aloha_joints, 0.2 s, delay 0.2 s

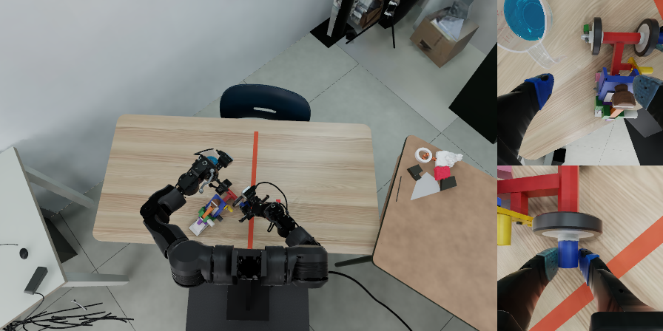R joints 13 14 -47 65 30 14 -28, 255 31 33, 29 60 -74, 69 -67 -27, 17. L joints -57 -38 69 82 -62 -3 77, 327 136 165, 11 -7 -99, -69 -72 -3, 78. Camera -41 -6 1324, 35 1 -94, 2 -100 -1
[-0.992, -0.668, 1.211, 1.424, -1.087, -0.051, 1.336, 0.85, 0.231, 0.246, -0.814, 1.141, 0.527, 0.252, -0.483, 0.19]

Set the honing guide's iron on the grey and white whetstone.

[-0.992, -0.668, 1.211, 1.424, -1.087, -0.051, 1.336, 0.85, 0.198, 0.248, -0.855, 1.208, 0.411, 0.131, -0.474, 0.00]
